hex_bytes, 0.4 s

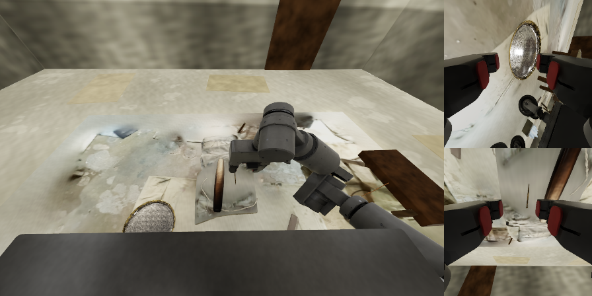R 123 600 403, -1 95 33, -100 0 -2, 96. L -554 893 69, 42 65 63, 37 -76 53, 106. Base. Camera 1007, 1 74 67, 100 -2 0

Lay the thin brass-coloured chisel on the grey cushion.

8186E57748027F77FC06C800800800800800800007800800800
